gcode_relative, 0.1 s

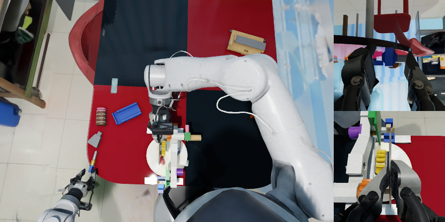R 326 -53 187, -66 57 -50, 65 76 1, 2. L 431 270 21, 41 -52 -75, 78 63 -1, 35. Camera 253 -33 994, 17 -14 -97, -64 -77 0

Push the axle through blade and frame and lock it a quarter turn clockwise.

T1 G91 G1 X0.0 Y0.0 Z0.0 A0.0 B0.0 C0.0 S0.0
T2 G91 G1 X0.7 Y-1.1 Z-0.4 A0.0 B0.0 C0.0 S34.3
